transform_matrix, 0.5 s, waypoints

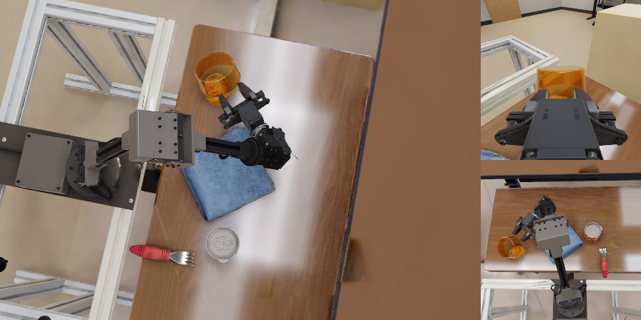R 231 183 91, -64 70 -31, 74 67 -1, 33. Camera 291 -103 1170, -2 15 -99, 99 16 0
matrix: -0.200 0.742 -0.640 0.231 0.240 0.671 0.702 0.183 0.950 -0.013 -0.312 0.091; gripper: 0.033

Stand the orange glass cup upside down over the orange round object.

matrix: -0.217 0.735 -0.642 0.227 0.242 0.678 0.695 0.176 0.946 -0.005 -0.325 0.080; gripper: 0.000
